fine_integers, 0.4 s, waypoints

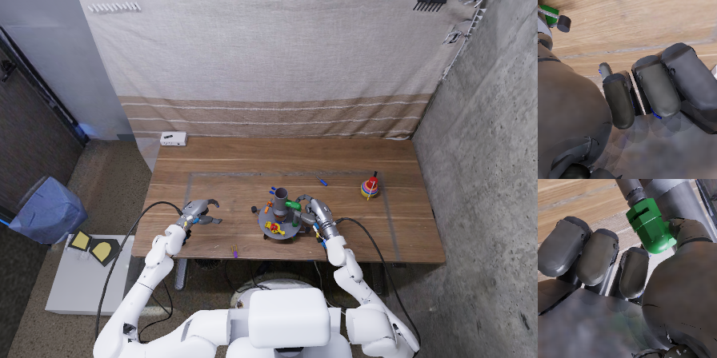R 483 -60 261, 37 78 -50, -91 42 0, 25, tips -48 -148 230, -47 -180 231, -22 -142 136, 2 -144 130, 17 -149 127. L 478 274 209, 8 -45 -89, 96 27 -5, 58, tips -79 136 216, -78 204 217, -40 150 120, -16 154 117, 1 158 112. Camera -108 40 1402, 54 1 -84, -1 -100 -2
48349,-5971,26072,-11692,18330,6678,2466,-4800,-14812,23041,-4718,-17964,23148,-2184,-14206,13606,175,-14406,13005,1728,-14870,12667,47836,27364,20887,16542,22031,-4606,5813,-7891,13579,21586,-7815,20429,21688,-3981,14954,11959,-1557,15368,11670,104,15792,11176

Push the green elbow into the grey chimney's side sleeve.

48549,-5410,26087,-11688,18323,6694,0,-4797,-14813,23040,-4712,-17952,23143,-2184,-14206,13606,183,-14394,13025,1728,-14870,12667,47828,27347,20887,16532,22035,-4609,5980,-7895,13601,21589,-7812,20422,21689,-3982,14954,11959,-1558,15368,11669,107,15780,11192
